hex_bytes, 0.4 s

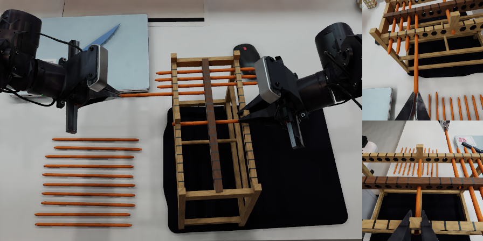R 116 629 367, -86 51 -6, -7 1 100, 12. L -121 639 416, 80 58 14, 5 17 -98, 5. Camera 830, 0 87 49, 100 -1 0

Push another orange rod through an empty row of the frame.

7F880E7EF7F88037F6FFF93E7F59A6800800800FFF
